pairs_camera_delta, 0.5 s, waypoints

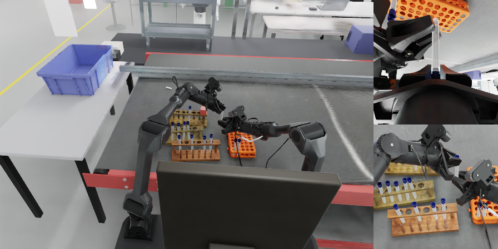R 174 -15 1239, -67 -20 72, -72 43 -55, 11. L 163 -82 1193, 76 26 60, -38 -58 72, 14. Camera 927, 0 -78 -63

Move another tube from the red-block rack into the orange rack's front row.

R: position x=+2 y=+1 z=+0 rotation rx=+0.0 ry=+0.1 rz=+0.0 grip=+22 | L: position x=+1 y=-2 z=-3 rotation rx=+0.2 ry=+0.1 rz=-0.2 grip=-5
